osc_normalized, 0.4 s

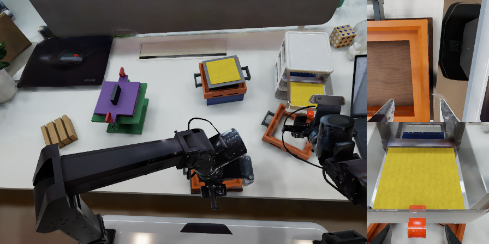R 343 -287 127, 86 -10 -51, -11 -99 1, 49. L 165 -17 87, 2 -17 -98, -100 -9 0, 37. Camera -11 -9 742, 48 12 -87, 6 -99 -11

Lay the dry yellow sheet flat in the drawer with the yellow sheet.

[-0.009, 0.003, -0.010, -0.006, 0.005, -0.002, -0.99, 0.000, 0.000, 0.000, 0.000, 0.000, 0.000, 0.14]
